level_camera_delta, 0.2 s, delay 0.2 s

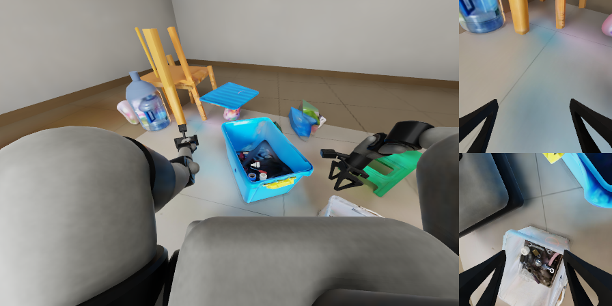R 409 443 270, -33 92 -23, 38 35 85, 71. L -283 545 657, -24 47 85, 96 0 27, 89. Base. Camera 751, -1 71 70, 100 1 0

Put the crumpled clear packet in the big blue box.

R530518469499500497507 B500500500
